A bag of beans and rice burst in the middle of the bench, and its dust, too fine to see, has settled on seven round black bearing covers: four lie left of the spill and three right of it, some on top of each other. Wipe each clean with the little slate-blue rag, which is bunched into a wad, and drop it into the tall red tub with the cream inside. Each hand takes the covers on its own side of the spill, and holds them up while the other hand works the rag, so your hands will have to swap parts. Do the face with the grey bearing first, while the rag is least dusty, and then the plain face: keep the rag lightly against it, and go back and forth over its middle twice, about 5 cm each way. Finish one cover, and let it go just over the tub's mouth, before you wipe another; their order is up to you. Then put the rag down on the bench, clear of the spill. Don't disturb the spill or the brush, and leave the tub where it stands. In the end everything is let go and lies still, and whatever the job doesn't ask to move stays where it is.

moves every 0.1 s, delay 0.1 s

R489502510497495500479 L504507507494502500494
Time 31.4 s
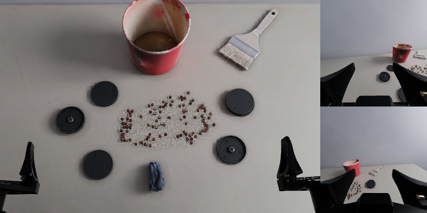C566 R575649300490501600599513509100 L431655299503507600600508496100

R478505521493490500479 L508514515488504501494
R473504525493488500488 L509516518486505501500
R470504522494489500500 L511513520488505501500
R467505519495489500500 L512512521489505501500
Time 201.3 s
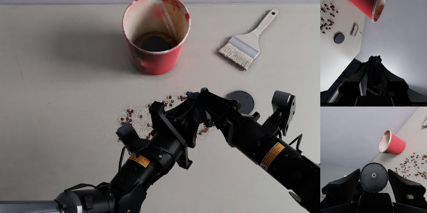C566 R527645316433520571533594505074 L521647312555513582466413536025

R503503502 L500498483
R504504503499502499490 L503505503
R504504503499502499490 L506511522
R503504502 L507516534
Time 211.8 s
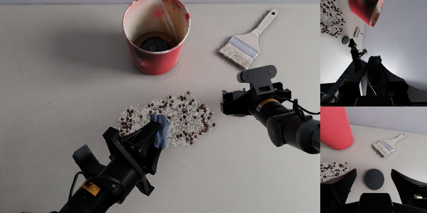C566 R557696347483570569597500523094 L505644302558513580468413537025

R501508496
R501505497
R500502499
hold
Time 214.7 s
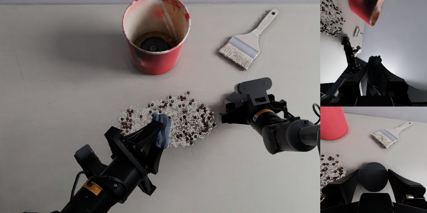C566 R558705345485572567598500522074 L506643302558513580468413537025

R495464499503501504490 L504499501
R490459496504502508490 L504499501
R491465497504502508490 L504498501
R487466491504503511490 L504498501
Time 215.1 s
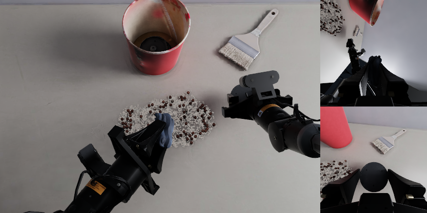C566 R557694345482569570598505519074 L507643302558512580467413537025

R484466485504504514490 L504499501501500499490
R486472487504503512490 L503500501
R484469486504503515490 L504500501
R481466484505503518490 L505499500
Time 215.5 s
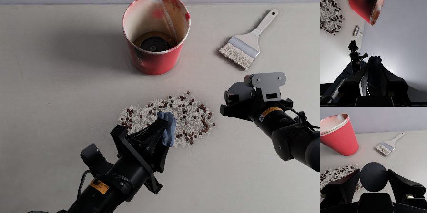C566 R554687341477565573597518515074 L508643303557512581466413537025

R484471487504502515490 L505498500
R482469485504502517490 L505498500
R479465483505501520490 L505499500
R482470487505501516490 L504499499
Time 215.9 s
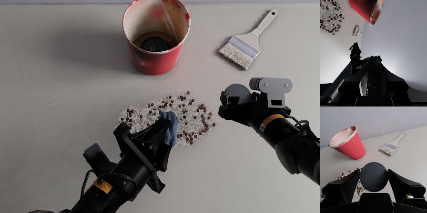C566 R549679335469558576593535511074 L509643303557512581466414537025

R481469486504500518490 L505500499
R478465483504499520490 L505500499
R482471487503500517490 L505499499
R481469486503499518490 L505499499
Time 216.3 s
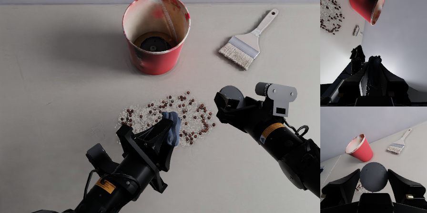C566 R544672331461551577586550510074 L510644303557512581466414537025

R479466484502499520490 L505500498501502501490
R476461480501498525490 L506501498
R475459479500497526490 L506502498
R476460480499497526490 L507503498
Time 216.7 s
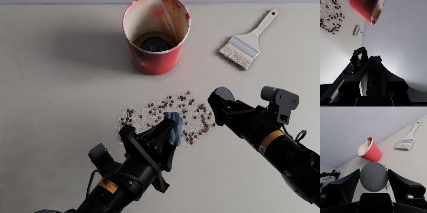C566 R538664326452542577573568508074 L511644303557513581466413537025

R477460480498497526490 L507503498
R479462481497497525490 L507502499
R481464482496497524490 L507501500501501501490
R484467485496497521490 L509501502
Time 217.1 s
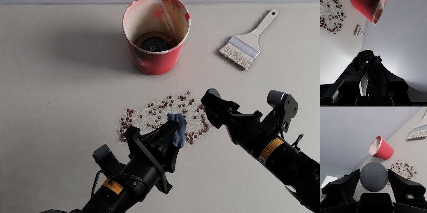C566 R532655320441531575551586505074 L513646303557513581467413538025

R487469488497497518490 L510500504
R491475493500497512490 L512500508
R493479496503497507490 L513500509
R495481498504498504490 L511500508
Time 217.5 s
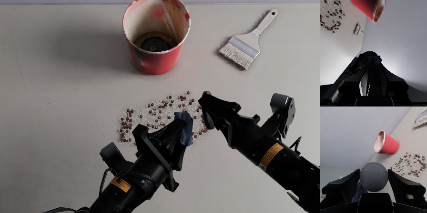C566 R529651316436526572537593499074 L517646305557512581467413537025

R496482499505499503490 L510501507
R497483500505499503490 L509502505
R497484500505499502490 L509502505
R498486500504499502490 L507501504
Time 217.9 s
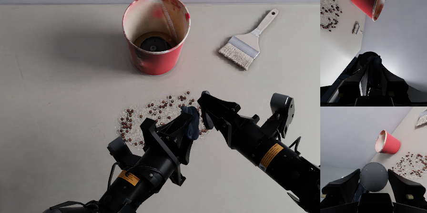C566 R528649316435524572536593501074 L519646307557512581467413536025

R498491500 L508500503
R499495500 L509500502
L509500502
L507500501
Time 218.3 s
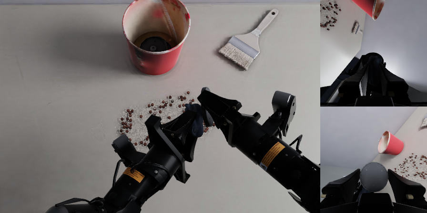C566 R528646317435522572534594503074 L521645308557512581467413537025

L505500500
L504500499
L504500499
L504500499
L504500498
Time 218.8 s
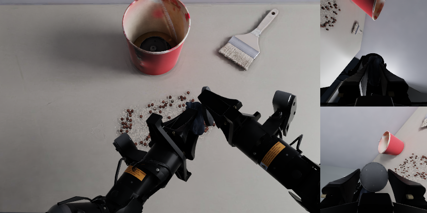C566 R528646317435521573534594503074 L521645309557512582466413537025

L504500498
L503500498
L503500498
L503500498
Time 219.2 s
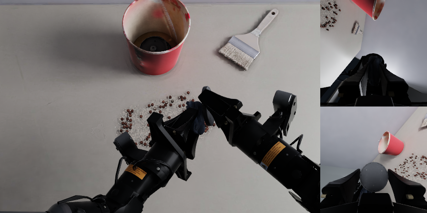C566 R528646317435521573534594503074 L521646309557513581467413537025

L502500498
L502500498
L502500498
L502500498
L502500498
L502500498
L502500498
L501500498
L501500499
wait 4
L502503507
L503506514501501500490
L504510527
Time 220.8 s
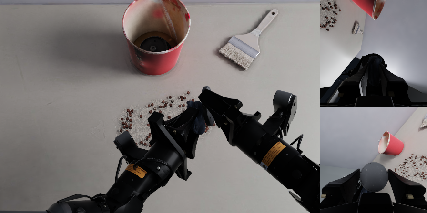C566 R528646317435522573534594503074 L522646310557513581468413537025

L506512537
R498499498 L504508533
R494497496 L501506531500498498490
R492495495502496502490 L499504530501497498490
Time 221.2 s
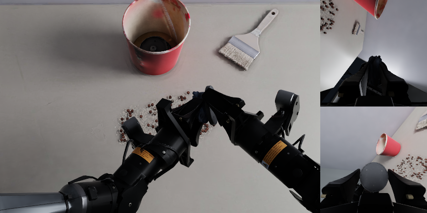C566 R530647318437524574536593501074 L525651318560515579472412538025

R495496497 L497496512501497497490
R497498498 L494489497501496496490
R497498498 L491483481500496496490
R497498498 L488479469501496496490
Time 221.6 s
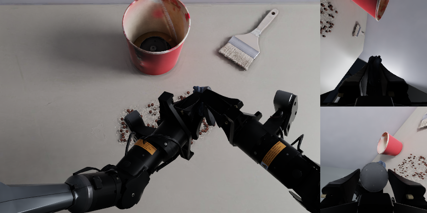C566 R528646317434522572534594503074 L524652320559516579472412539025

L490479465501498497490
R503503502 L493479465502499497490
R505505504498503498490 L494479469502499497490
R508507506497504498490 L498485485503500497490
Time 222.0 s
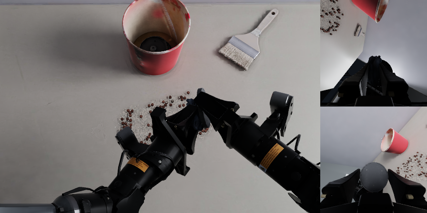C566 R526644315431518570532595507074 L522649310557517580471412539025

R508508506497505497490 L500491505503500496490
R508508506497504497490 L502497524502499496490
R507508505498504497490 L503502536502499496490
R503504502 L501502539501497496490
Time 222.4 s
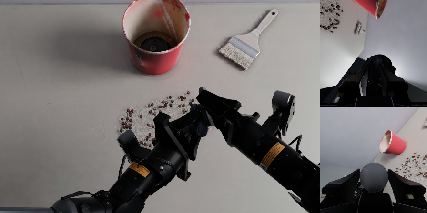C566 R528645316434521572534594504074 L524650311560516578474412539025

R498501499 L499500539501496495490
R495498497 L497498539502495494490
R493496495501497502490 L494491522502495494490
R492495494501496503490 L491485503502495494490
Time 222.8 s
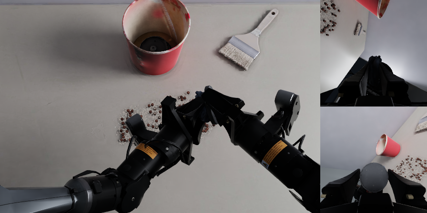C566 R530647318438524575538593501074 L526654320561516577474412539025

R492495495501496504490 L488481484501495495490
R493495495501497503490 L485477472501495495490
R496497498 L488477468502496496490
L491478467502498497490
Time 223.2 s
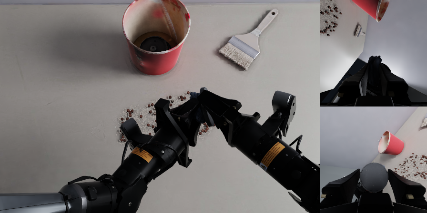C566 R527646316434521572534594504074 L523652315558517579472413540025

R503501502 L493476470503498496490
R504502503 L482482479503497496490
R504503503 L474488485503498496490
R504508499503499492490 L475498496505504500490
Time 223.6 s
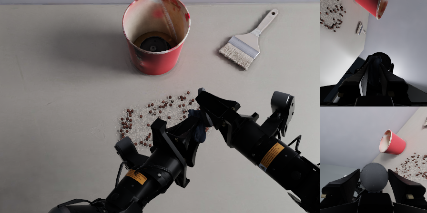C566 R527645316433520572534594505074 L522648305560516578473412539025

R503512495507496486490 L475509509506508505490
R503518490511494481490 L478516520506512509490
R505522487512493478490 L480519524506514511490
R507524486513492478490 L482516524506514512490
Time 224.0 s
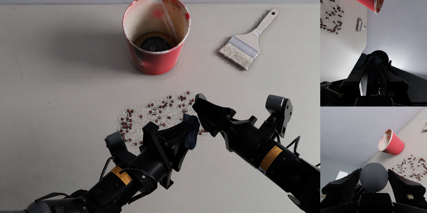C566 R527649314432524569545588513074 L519651305571516569486408536025

R507522485513491478490 L483513522505514512490
R506522485514490478490 L485510518506514512490
R506521487514490479490 L488506515507513512490
R505521490514490480490 L492499511519511515490
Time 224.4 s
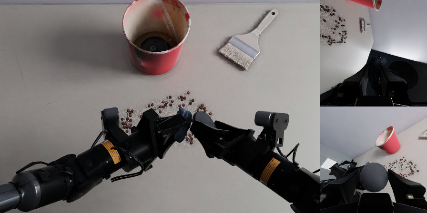C566 R527657309431532565562573530074 L515657310580526554511405529025

R503520492514489481490 L493496508530509518490
R501517495514489481490 L493494508541510523490
R500516497514489481490 L493493508548511527490
R500511499518488480490 L494491507553512529490
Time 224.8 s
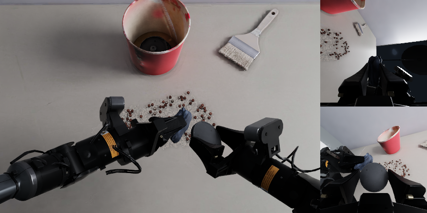C566 R527662306430536561570553549074 L515659311582530549538408492025

R501507499522487479490 L494491507556513530490
R502503500525487478490 L494490507556514531490
R503502501527487477490 L494490507556514530490
R502505500523488479490 L494489507554513529490
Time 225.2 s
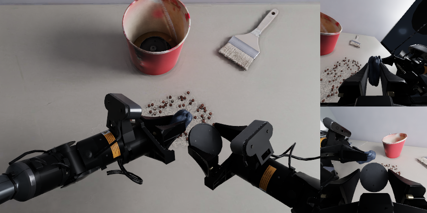C566 R527663305429538559569522569074 L515659311582530549558454433025

R502508499519488481490 L495490506553513528490
R501511498516489483490 L495490506548511525490
R501512498515488483490 L495490507543509522490
R501513497514487483490 L496492500530510515490
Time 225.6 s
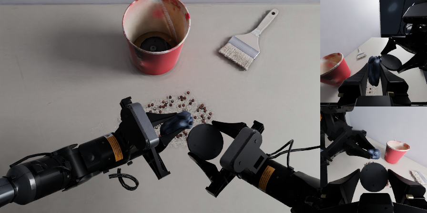C566 R526666305429541557558489581074 L515659311582530549541529413025

R501512497514487483490 L497495493519511511490
R501512497514487483490 L498498486509513509490
R502512499515487483490 L498500482506515509490
R502511500515487484490 L499501480503516509490
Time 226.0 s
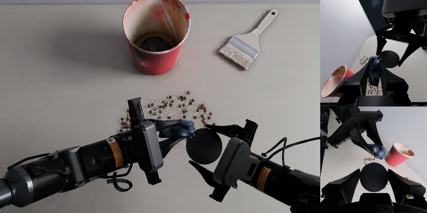C566 R526671303429547552540467585074 L515660306585536539516552416025

R501509501515487484490 L499502480502516508490
R500507501515487485490 L502506480502516509490
R500504502514487486490 L503509481501515508490
R500501503511491490490 L502506488499509504490
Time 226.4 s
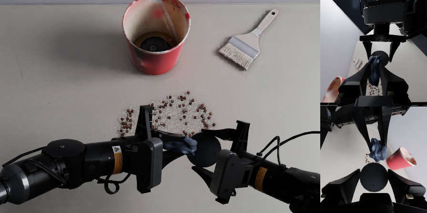C566 R526674302429551548521451584074 L516662300585545525492559419025

R500499504506496495490 L505508496496503500490
R501498504503499498490 L509508501494499497490
R501498504 L509505501494498496490
R501498504 L509503502494498495490
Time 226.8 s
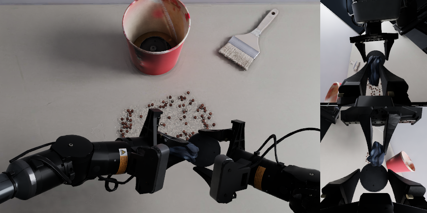C566 R525674302429553546512444582074 L518666299584550520483561422025

R502498504 L508502503494497495490
R502498503 L507502503493497495490
R501499502 L506500502493497494490
L504501502493497494490
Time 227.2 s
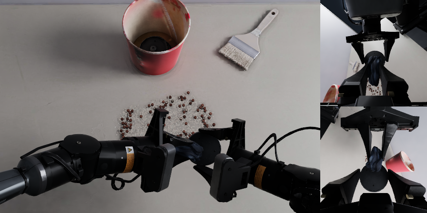C566 R526674303429552547512443581074 L520668300584551520482561422025

L504502503494497494490
L503501503494497494490
L502499503494497494490
L501497502493496494490
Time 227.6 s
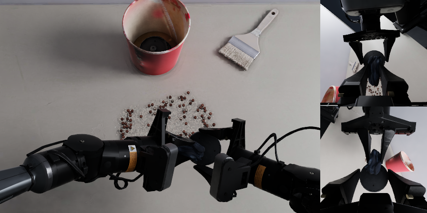C566 R526674303429552547512443581074 L521670300584551520481561423025

L501497502493496494490
L500497501493496494490
L500497502494496495490
L500498501495497496490
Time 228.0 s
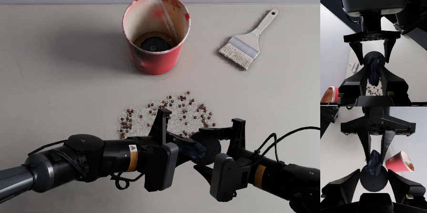C566 R526674303429552547512443581074 L522669301585549520484559421025

L499500500496498497490
L498501499497499498490
L499501499
hold
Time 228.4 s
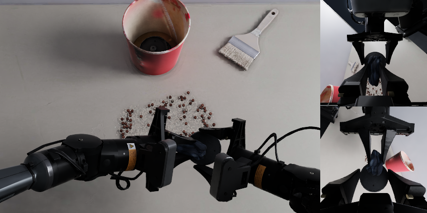C566 R526674303429552547512443581074 L522669301586547520487557419025

hold
hold
L507501499500501499490
L514502499500503497490
L528502498500503497490
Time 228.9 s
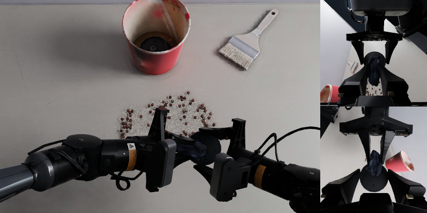C566 R526674303430553548512443581074 L522670301586547519488556418025

L539500497501502498490
R499498499 L531499497
R499498499 L524500499
R498498499 L520501501
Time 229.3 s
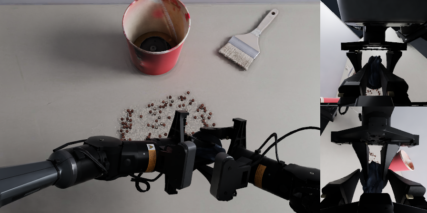C566 R526674303430553548513443581074 L532670299588544516487555418025

R498498499 L507501502
R499499499 L491502504
L473502505502499502490
L460501506502499502490
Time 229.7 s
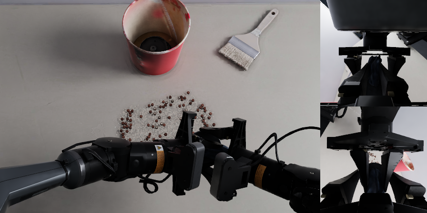C566 R526674303429552547512443581074 L533669299589543516488555418025

L464502507502499503490
L470501506502500503490
L473501504
L489501502
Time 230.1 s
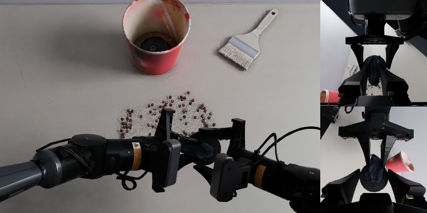C566 R526674303429552547512443581074 L524669300588544517488556418025

L505501500
L524501498
L536501498
L532501500
